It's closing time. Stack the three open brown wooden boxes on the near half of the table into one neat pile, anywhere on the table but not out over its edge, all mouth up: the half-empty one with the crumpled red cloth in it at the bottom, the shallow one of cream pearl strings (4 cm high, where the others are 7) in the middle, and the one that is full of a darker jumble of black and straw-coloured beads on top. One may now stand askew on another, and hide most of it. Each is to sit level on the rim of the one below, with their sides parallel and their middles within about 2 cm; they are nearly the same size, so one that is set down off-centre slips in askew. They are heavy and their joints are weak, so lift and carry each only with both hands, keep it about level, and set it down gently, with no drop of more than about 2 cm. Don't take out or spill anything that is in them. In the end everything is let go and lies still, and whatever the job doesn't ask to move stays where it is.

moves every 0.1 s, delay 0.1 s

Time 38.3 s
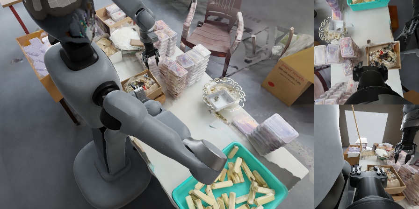C557 R457734429452542577585499553060e542673300 L496739467512598483414502449059e425602499

hold
hold
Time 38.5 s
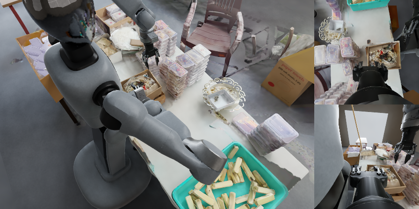C557 R457734429452542577585499553060e542673300 L496739467512598483414502449059e425602499

hold
hold
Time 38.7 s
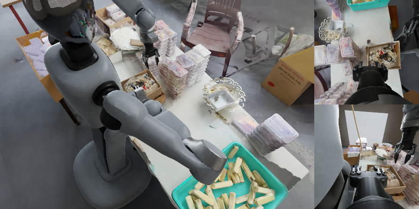C557 R457734429452542577585499553060e542673300 L496739467512598483414501449059e425602499

hold
hold
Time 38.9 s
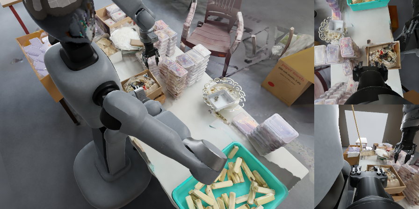C557 R457734429452542577585499553060e542673300 L496739467512598483414501449059e425602499

hold
hold
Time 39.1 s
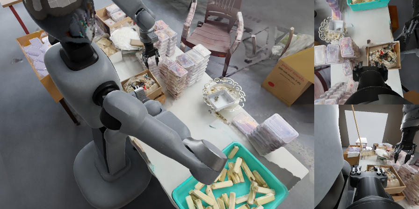C557 R457734429452542577585499553060e542673300 L495739467512598483414501449059e425602499

hold
hold
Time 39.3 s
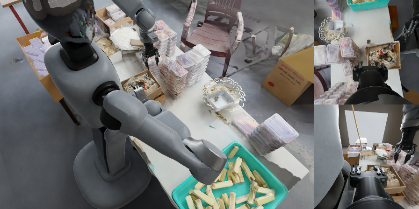C557 R457734429452542577585499553060e542673300 L495739467512598483414501449059e425602499

hold
hold
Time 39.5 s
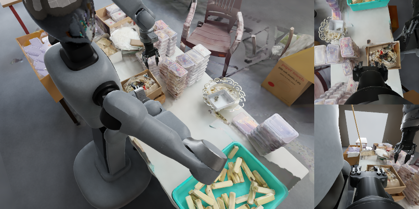C557 R457734429452542577585499553060e542673300 L495739467512598483414501449059e425602499

done
